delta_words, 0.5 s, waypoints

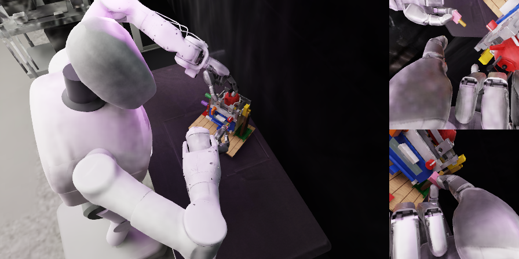R 113 855 583, 27 18 95, -6 -98 20, 5, tips -43 -87 190, -43 -99 191, -27 -77 96, -7 -80 91, 11 -88 81. L 105 775 692, 15 77 -62, 85 22 48, 67, tips -57 57 196, -57 136 197, -27 77 97, -6 80 92, 12 87 83. Camera 1063, -1 83 56, 100 1 0

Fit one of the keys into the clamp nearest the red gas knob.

R right 6 down 1 away 58 tipaway 5 cw 3 tipleft 7 close 5t500500500m500500500r500500500l500500500 L right 0 tipaway 0 open 3t500500500i500499500l500500500
